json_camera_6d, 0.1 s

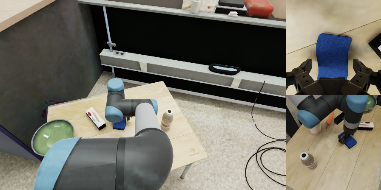R -134 142 930, -3 65 76, -100 -5 0, 85. Camera 825, 3 -66 -75
{"arm": {"position": [-0.134, 0.142, 0.930], "rotation": [-0.036, 0.755, -0.655, -0.999, -0.048, 0.000], "gripper": 0.085}}

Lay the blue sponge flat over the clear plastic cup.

{"arm": {"position": [-0.134, 0.147, 0.936], "rotation": [-0.037, 0.755, -0.655, -0.999, -0.050, -0.001], "gripper": 0.081}}
